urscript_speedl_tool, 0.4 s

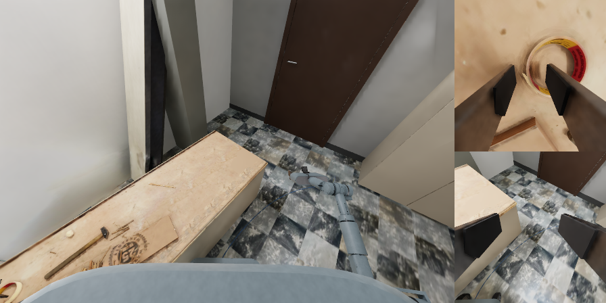R 439 764 558, 5 67 74, 100 -5 -2, 88. L -1010 983 -13, -22 97 -2, -10 0 100, 43. Base. Camera 1016, 1 72 69, 100 -1 0

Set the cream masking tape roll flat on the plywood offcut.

speedl(in_tool([0.000, 0.000, 0.000, 0.00, 0.00, 0.00]), a=5) # right
rq_move(1) # right
speedl(in_tool([0.014, -0.029, 0.030, 0.04, 0.03, -0.02]), a=5) # left
rq_move(134) # left
set_base([0.000, 0.000, 0.000])
